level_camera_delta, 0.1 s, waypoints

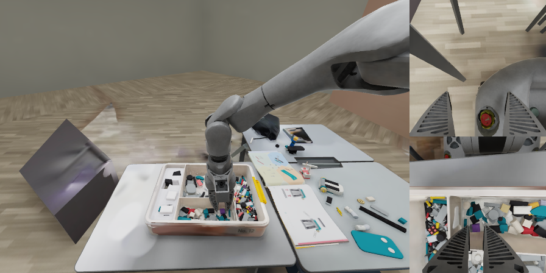R 66 543 402, 9 100 1, -100 9 0, 30. L -238 797 166, 1 94 35, 100 0 -2, 119. Base. Camera 590, 0 50 86, 100 0 0

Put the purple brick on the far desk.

R501507500500501500501 L500500500500500500500 B500500500
